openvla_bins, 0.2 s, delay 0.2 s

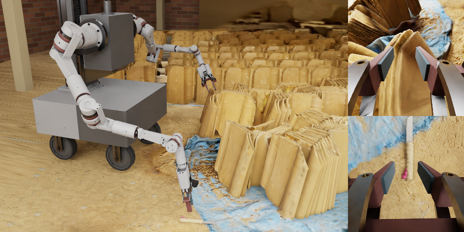R 69 386 1490, 18 93 31, -13 34 -93, 41. L 250 -177 2294, 26 83 -49, -93 36 11, 38. Camera 955, 0 -94 -34

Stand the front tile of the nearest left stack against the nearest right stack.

128 128 128 128 128 128 136 128 128 128 128 128 128 122
